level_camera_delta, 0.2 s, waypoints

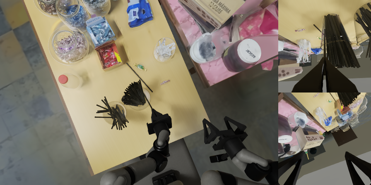R 260 861 -64, -33 62 71, -91 -41 -6, 89. L 63 1111 -41, -27 70 67, -95 -9 -28, 3. Camera 1282, 0 100 4, 100 0 0

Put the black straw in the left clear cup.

L503466493497498498497
